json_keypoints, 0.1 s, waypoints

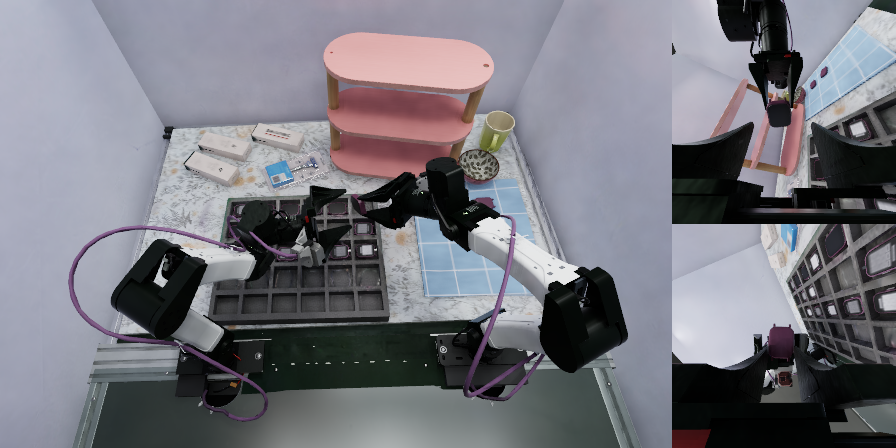R 277 -49 226, 49 77 -42, -43 -20 -88, 39. L 266 3 217, 10 -99 8, -44 -12 -89, 90. Camera -197 9 938, 51 1 -86, -2 -100 -3
{"right": {"points": [218.0, -141.2, 276.3, 289.6, -43.4, 252.1, 263.9, -55.3, 200.1]}, "left": {"points": [253.5, 121.6, 207.2, 241.1, -3.9, 168.1, 289.9, 9.2, 266.2]}}

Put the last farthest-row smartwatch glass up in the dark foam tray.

{"right": {"points": [219.7, -141.8, 280.4, 287.9, -42.7, 257.0, 268.3, -52.0, 212.7]}, "left": {"points": [263.3, 108.1, 216.0, 257.9, -19.7, 182.3, 301.8, 0.4, 282.4]}}
